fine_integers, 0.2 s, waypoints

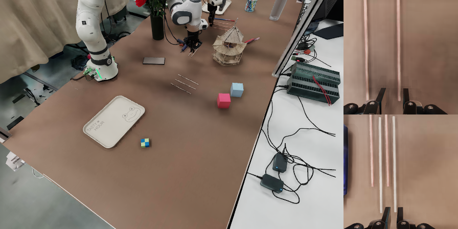R 413 -85 52, -1 11 -99, 100 1 0, 13. L 384 351 27, 10 3 -99, 12 -99 -2, 26. Camera 857 -1141 858, -30 50 -81, 87 49 -2
41315,-8477,5154,-21514,-21778,-1098,1321,38356,35060,2689,-31044,-1872,-1560,2640

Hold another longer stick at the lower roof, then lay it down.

41172,-9587,6602,-21571,-21786,-1104,1318,38675,34528,1764,-31212,-1951,-1594,2631
